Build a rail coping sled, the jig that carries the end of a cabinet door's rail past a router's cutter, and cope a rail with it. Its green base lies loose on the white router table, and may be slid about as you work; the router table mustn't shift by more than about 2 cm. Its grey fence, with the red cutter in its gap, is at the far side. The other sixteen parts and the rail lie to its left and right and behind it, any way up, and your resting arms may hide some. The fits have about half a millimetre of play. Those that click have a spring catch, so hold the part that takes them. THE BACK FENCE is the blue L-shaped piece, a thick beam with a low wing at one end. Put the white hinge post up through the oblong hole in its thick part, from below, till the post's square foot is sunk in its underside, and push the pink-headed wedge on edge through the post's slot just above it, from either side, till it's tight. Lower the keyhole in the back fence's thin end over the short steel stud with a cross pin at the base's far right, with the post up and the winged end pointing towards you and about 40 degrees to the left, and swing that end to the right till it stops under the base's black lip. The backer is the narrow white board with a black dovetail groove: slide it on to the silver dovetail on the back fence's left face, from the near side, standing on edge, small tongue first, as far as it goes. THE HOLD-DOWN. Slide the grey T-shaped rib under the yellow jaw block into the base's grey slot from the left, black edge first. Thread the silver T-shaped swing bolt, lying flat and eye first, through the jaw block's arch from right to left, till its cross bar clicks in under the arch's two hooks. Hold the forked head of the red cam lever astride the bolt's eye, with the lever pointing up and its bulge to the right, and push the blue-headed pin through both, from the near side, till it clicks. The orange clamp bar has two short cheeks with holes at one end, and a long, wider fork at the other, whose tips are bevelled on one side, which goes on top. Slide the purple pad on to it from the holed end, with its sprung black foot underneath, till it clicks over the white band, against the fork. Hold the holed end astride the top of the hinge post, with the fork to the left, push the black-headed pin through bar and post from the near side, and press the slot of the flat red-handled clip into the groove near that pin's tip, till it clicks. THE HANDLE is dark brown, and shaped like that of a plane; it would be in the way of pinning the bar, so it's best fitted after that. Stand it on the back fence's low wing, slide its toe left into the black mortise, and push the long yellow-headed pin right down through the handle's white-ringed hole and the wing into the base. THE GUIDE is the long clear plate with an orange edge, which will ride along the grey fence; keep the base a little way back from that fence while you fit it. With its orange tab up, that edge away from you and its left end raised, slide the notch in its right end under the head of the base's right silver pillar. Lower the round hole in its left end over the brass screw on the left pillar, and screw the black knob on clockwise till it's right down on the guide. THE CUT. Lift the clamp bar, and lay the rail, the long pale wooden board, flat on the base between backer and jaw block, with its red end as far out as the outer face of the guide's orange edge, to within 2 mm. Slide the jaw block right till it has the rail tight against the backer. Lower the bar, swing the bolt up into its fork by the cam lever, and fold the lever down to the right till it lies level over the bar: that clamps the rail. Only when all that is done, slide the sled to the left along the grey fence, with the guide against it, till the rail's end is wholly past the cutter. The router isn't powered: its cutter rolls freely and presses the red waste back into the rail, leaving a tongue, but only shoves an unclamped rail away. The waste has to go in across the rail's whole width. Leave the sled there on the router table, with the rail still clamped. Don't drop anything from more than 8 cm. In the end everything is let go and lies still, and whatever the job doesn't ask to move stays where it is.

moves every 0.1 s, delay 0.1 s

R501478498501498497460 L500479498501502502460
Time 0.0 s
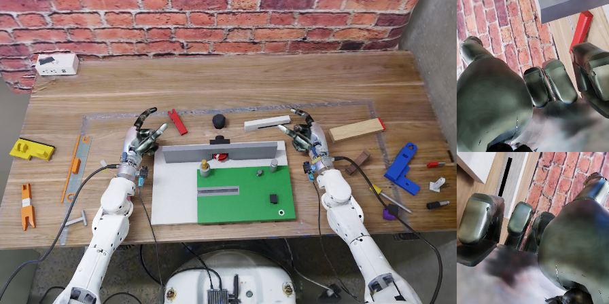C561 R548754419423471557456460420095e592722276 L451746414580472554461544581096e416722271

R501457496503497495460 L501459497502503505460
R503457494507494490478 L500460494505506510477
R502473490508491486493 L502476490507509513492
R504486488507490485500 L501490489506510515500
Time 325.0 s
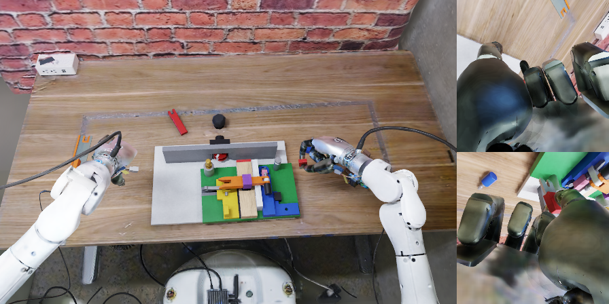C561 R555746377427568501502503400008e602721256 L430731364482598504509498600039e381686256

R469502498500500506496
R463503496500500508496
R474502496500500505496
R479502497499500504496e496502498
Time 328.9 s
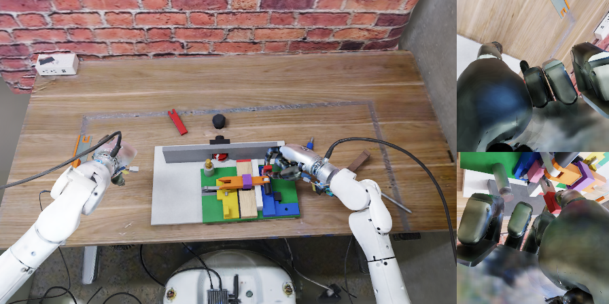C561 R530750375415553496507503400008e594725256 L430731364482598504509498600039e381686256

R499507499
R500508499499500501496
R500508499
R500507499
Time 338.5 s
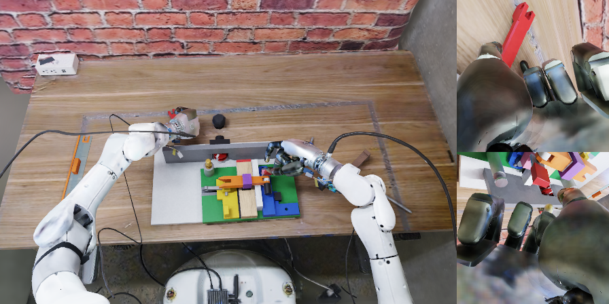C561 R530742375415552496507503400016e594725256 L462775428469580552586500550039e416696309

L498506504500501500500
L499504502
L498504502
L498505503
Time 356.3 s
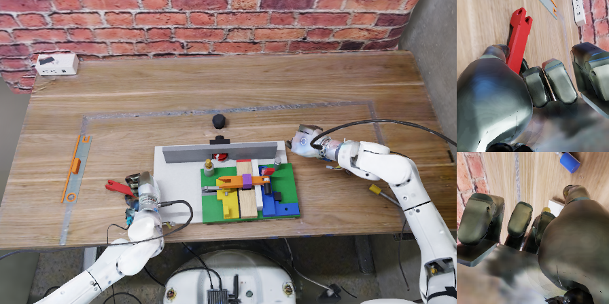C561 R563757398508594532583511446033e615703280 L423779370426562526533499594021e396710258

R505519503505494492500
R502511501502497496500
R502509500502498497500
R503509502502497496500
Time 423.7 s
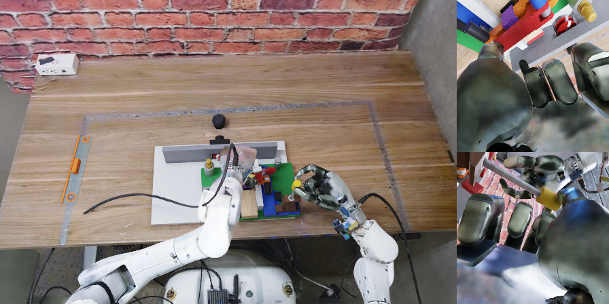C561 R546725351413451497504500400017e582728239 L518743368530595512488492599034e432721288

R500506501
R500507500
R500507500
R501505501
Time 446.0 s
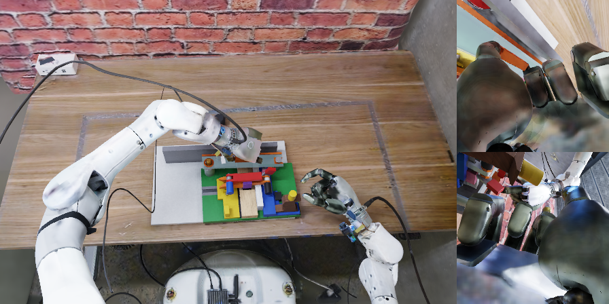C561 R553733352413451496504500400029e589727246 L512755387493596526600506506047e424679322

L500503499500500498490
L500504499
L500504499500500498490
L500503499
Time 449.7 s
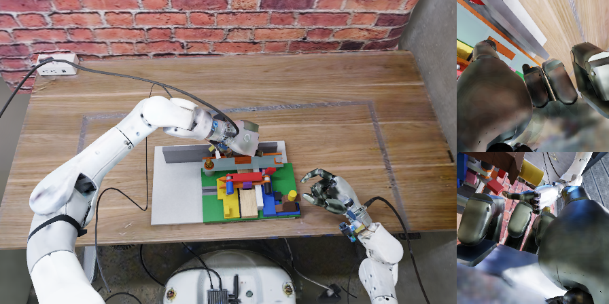C561 R553733352413451496504500400029e589727246 L511745388499597525599498513058e418679320

L490502523496481497500
L490502523496481498500
L491502523497482498500
L492504523497482497500
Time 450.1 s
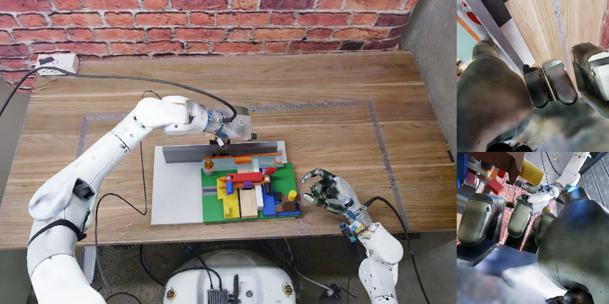C561 R553733352413451496504500400029e589727246 L507745398496598520592496539059e418682318

L493505522497481497500
L493507521496481497500
L494507521496482497500
L494508522496482497500
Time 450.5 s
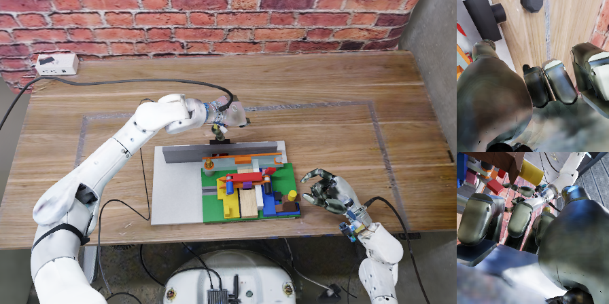C561 R553733352413451496504500400029e589727246 L503747408495599515578494563059e419686317

L494509522497482497500
L494511521497482497500
L494513521496482497500
L494515522496482497500
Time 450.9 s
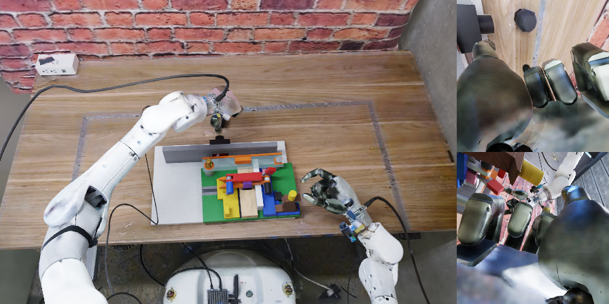C561 R553733352413451496504500400029e589727246 L499750417496599509558495581059e423689317

L494515522496482497500
L494515520496483498500
L495513517497486498500e522507501
L497511513498489498500e519506501
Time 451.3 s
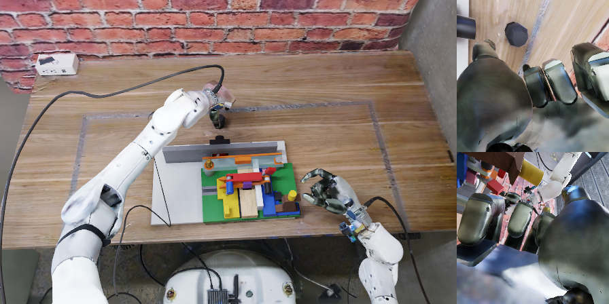C561 R553733352413451496504500400029e589727246 L495755426497600504537497593059e430691318

L500507506498493498500
L500507505499495499500
L499506507499494499500
L499506507499494499500
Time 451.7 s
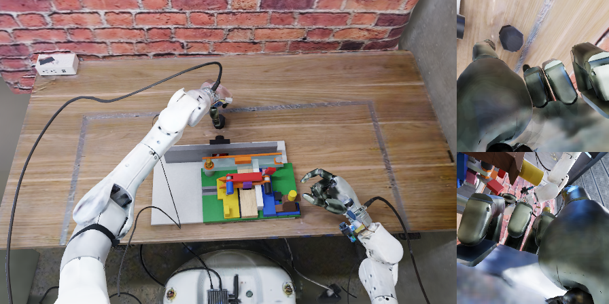C561 R553733352413451496504500400029e589727246 L494759429499600502526498596059e435692319

L499504506499495499500
L500503506499496499500
L499503507499496499500
L500502507499495499500
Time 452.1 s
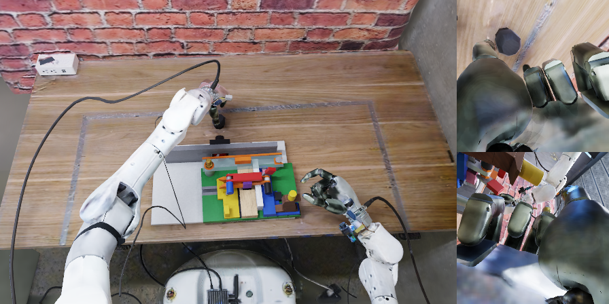C561 R553733352413451496504500400029e589727246 L493761432500600500520500598059e439692320

L500501505500497499500
L502500502
hold
hold
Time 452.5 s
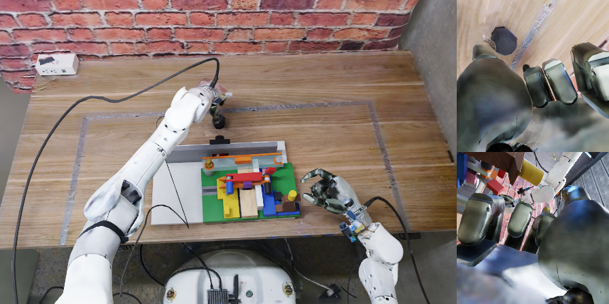C561 R553733352413451496504500400029e589727246 L493761433500600500516500599059e441691320

hold
L501511500
L501519500
L500523498
L501520498
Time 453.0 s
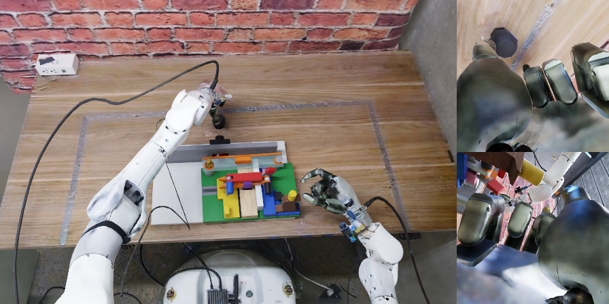C561 R553733352413451496504500400029e589727246 L493765434501600501516499599059e443692320

L501516498
L501512498
L501510499
L501509499
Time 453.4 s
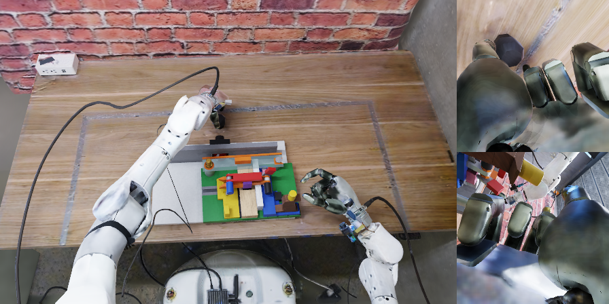C561 R553733352413451496504500400029e589727246 L493771434501600500516499599059e445692320

L501508499
L501507500
L501507500
L500504500500500500460
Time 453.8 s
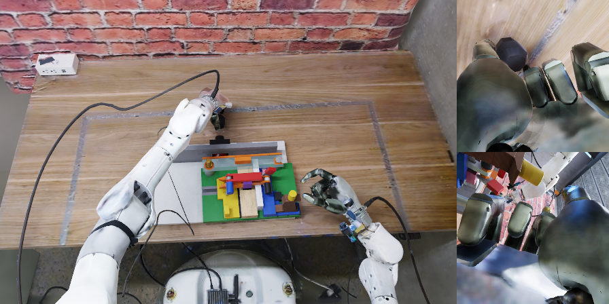C561 R553733352413451496504500400029e589727246 L493774433501600500516500599059e447692321

L500501500500500500460
L501500500500500500463
L501500500500500500463
L501500500500500500463
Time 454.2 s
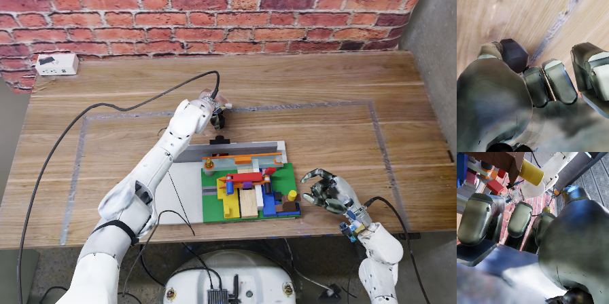C561 R553733352413451496504500400029e589727246 L493774433501600500516500599041e448692321

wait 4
L500492500
L500485500
L500481500
L499481500
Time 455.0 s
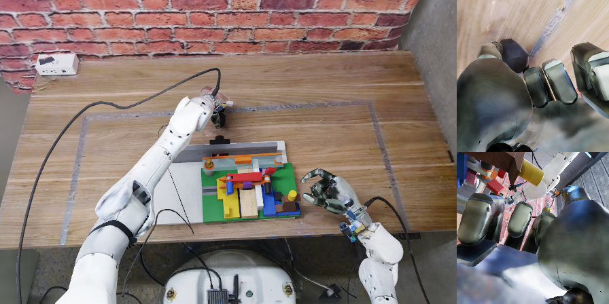C561 R553733352413451496504500400029e589727246 L494771433501600500516500599041e446692321

L499481500
L499481501
L496474487500499500490
L494465474501498500490
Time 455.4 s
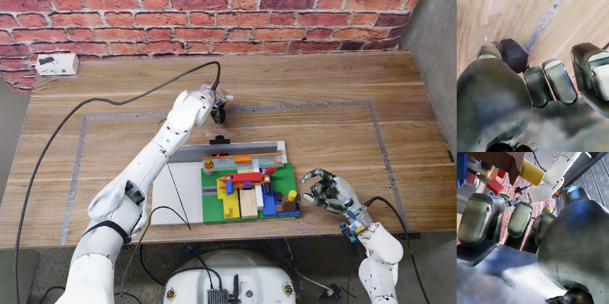C561 R553733352413451496504500400029e589727246 L493763432500600500516500599041e441692320

L495463467502498499490
L496466464501497499490
L494469461500497500490
L494471460501497500490
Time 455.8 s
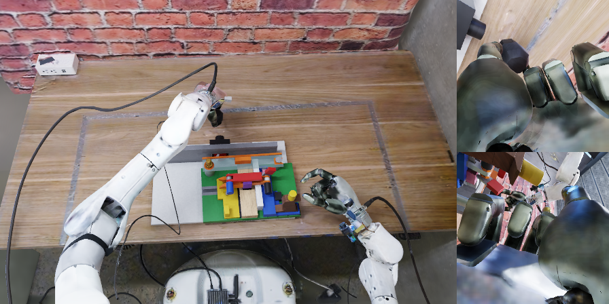C561 R553733352413451496504500400029e589727246 L491749419500600500511500599041e429698313

L494479461501497499490
L495486462501498499490
L495491468500498500490
L494497468500498500490
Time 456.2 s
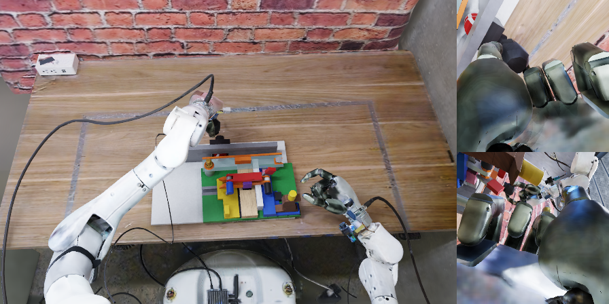C561 R553733352413451496504500400029e589727246 L489741405500600502507498600041e421702307

L494500467500497500490
L494504467
L498504479500499500490
L497505484
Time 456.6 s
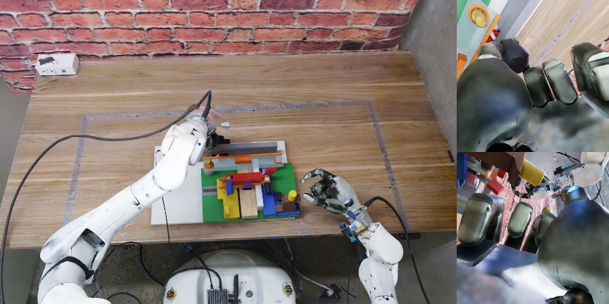C561 R553733352413451496504500400029e589727246 L487740393500600502503498600041e417705302

L497505484500499500490e488496496
L497506483e488494497
L497504487500499501490
L498502490
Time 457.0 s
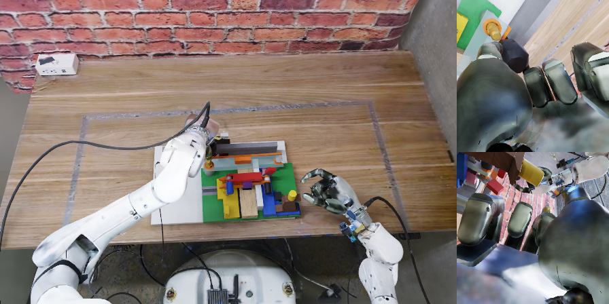C561 R553733352413451496504500400029e589727246 L487742388500600502502498600040e413705299

L498503491
L498504491
L497504491500499500490e492494500
L498504491e491492502
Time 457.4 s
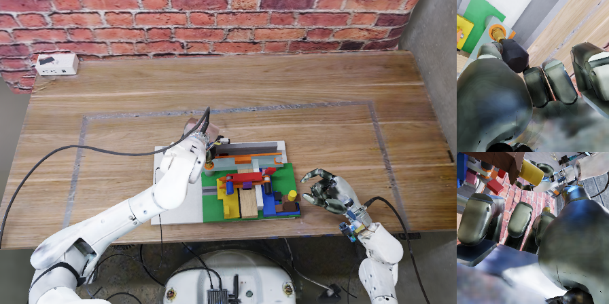C561 R553733352413451496504500400029e589727246 L486743384500600502501498600040e412705298

L498501494
L499499497
hold
hold
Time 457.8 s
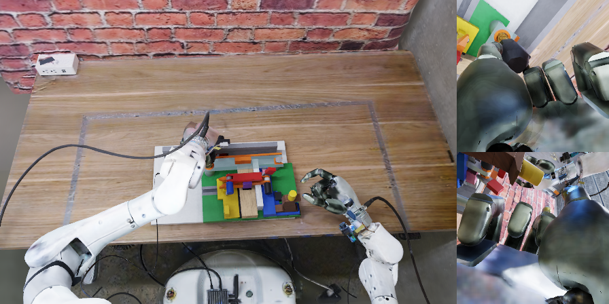C561 R553733352413451496504500400029e589727246 L486743382500600502500498600040e410703298

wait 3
L500503500499502499490
L500505501499504499490
L499506502500504499490
L498507501
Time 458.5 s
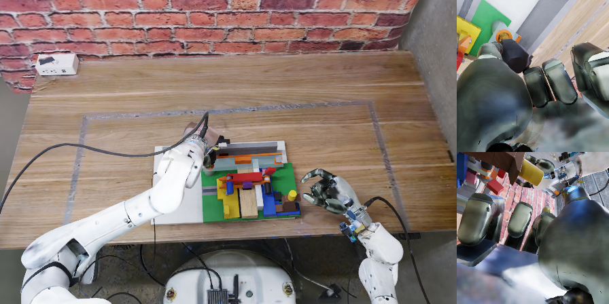C561 R553733352413451496504500400029e589727246 L486744382501600502504498600040e409703298

L498508500e495495501
L499508500499501500490e496494503
L499506501
L499507501
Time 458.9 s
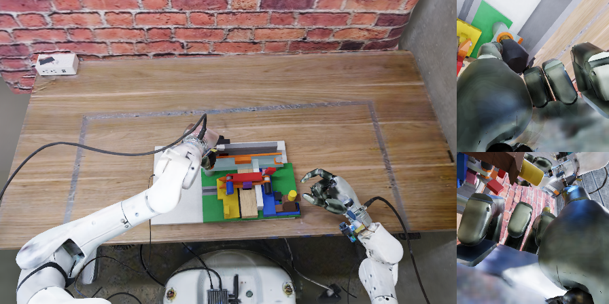C561 R553733352413451496504500400029e589727246 L486747382502600501506499600040e407701297

L500508500
L500509499
L500508499
L500508499
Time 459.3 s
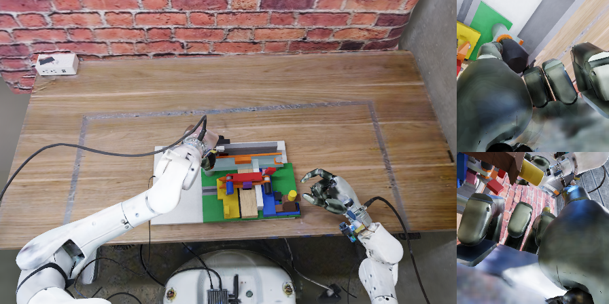C561 R553733352413451496504500400029e589727246 L486749383502600501506499600040e407702297

L500506499
L500504499e499497502
L501502499e499497503
hold
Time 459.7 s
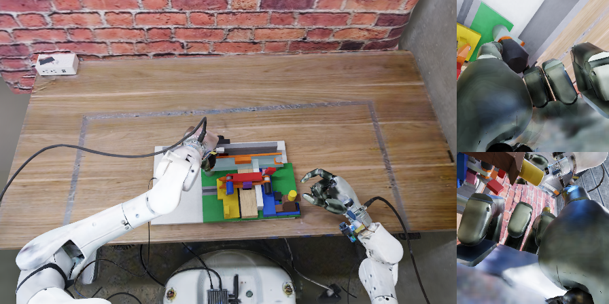C561 R553733352413451496504500400029e589727246 L486750383502600501506499600040e407702297

hold
hold
L500501500500508500490
L500501500500516500490
L499501501500519500490
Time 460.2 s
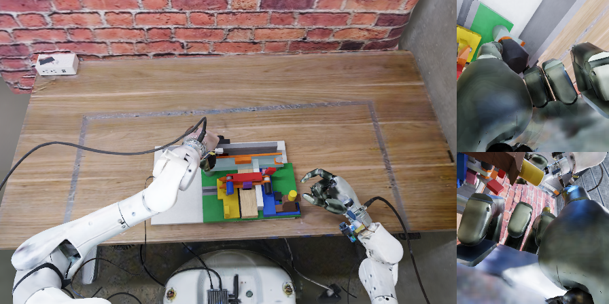C561 R553733352413451496504500400029e589727246 L486751383502600501514499599040e404700296

L498500501500520500490
L498500502500520500490
L498499502500519500490
L498499503500519500490
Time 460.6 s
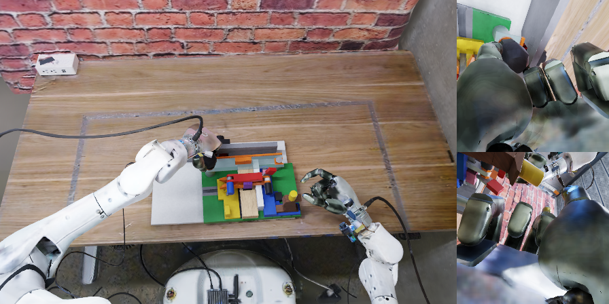C561 R553733352413451496504500400029e589727246 L486751383502600500541499591040e397693295

L498500503500519500490
L498500503501519500490
L499500503501519500490
L499500503500519500490
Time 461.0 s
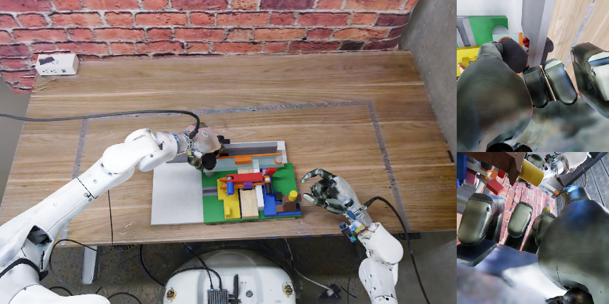C561 R553733352413451496504500400029e589727246 L486751383502600500565498576040e396687298

L499500503499519501490
L499500503500519501490
L499500504500519500490
L500500504500519500490
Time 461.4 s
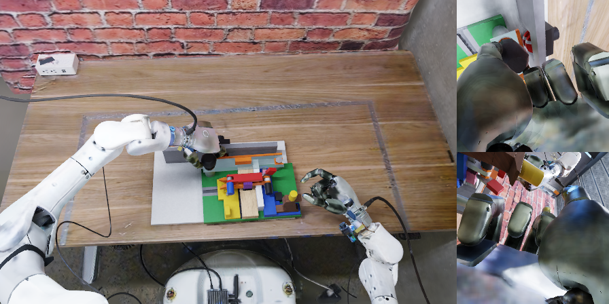C561 R553733352413451496504500400029e589727246 L486751383502600500584499554040e400683305

L500499504500519500490
L500499504500519500490
L500499504499519500490
L501499503499519501490
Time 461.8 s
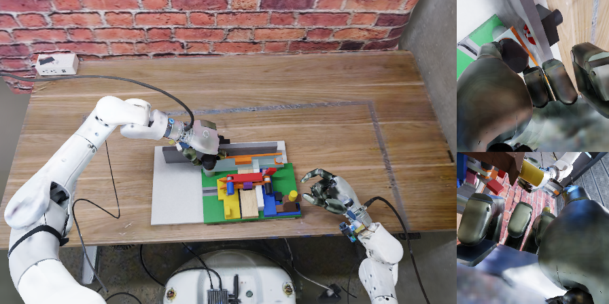C561 R553733352413451496504500400029e589727246 L486752384502600500596498528040e410678316

L501499503500518501490
L501499503500518501490
L501499503500519501490
L501499503500511501490e529479513
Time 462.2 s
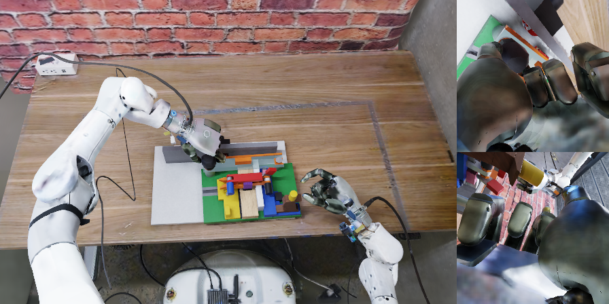C561 R553733352413451496504500400029e589727246 L486752384502600498600498501040e423670325

L500499503500504501490e514488506
L499500502
L500500502
hold
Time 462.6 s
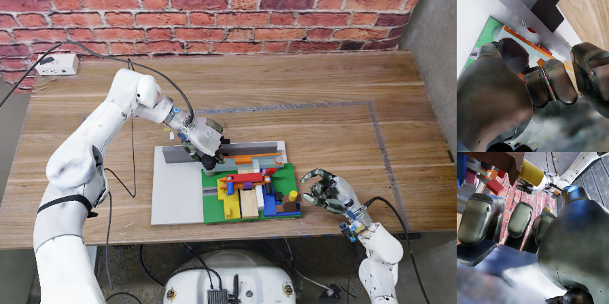C561 R553733352413451496504500400029e589727246 L487752384501600498600499494040e429666328

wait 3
L500500502501500500529
L500500502501500500529
L500500501500500500522
hold
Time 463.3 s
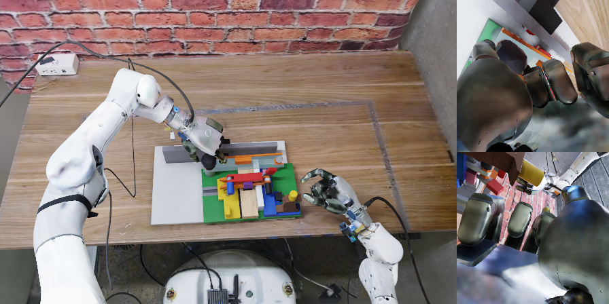C561 R553733352413451496504500400029e589727246 L486752385501600499600499494061e429666328

hold
hold
hold
L500499499500492500500
L500499499500484500500
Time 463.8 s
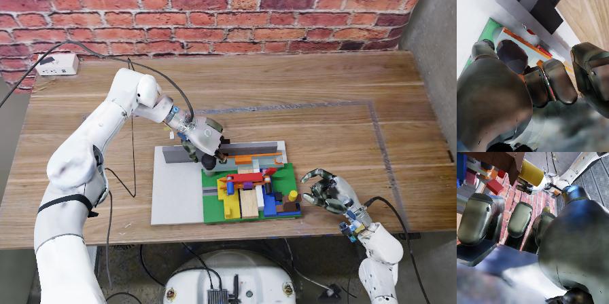C561 R553733352413451496504500400029e589727246 L487752385501600498600499496063e428667327

L497499498500480499500
L496500498500479499500
L496501498500479499500e457519473
L495503497499479500500e460513472
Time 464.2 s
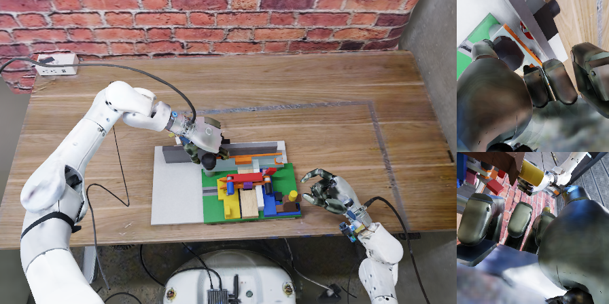C561 R553733352413451496504500400029e589727246 L488750385502600499597498523063e415675319

L493506495499480501500
L496507494500481501500
L498504495500481500500
L500503495500481500500
